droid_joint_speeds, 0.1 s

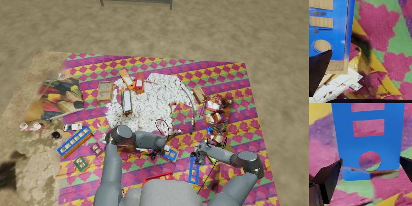R joints 2 46 -94 76 -45 21 -30, 368 -312 33, 0 0 -100, 15 99 0, 79. L joints -10 -82 102 -73 -42 42 33, 361 50 77, -9 12 -99, -97 22 12, 100. Camera 75 45 1513, 47 2 -88, 6 -100 1

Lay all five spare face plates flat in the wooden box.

[0.25, 0.02, -0.04, 0.35, -0.21, 0.13, -0.20, 0.35, -0.14, 0.02, 0.30, -0.52, -0.82, 0.00, -0.83, 0.00]
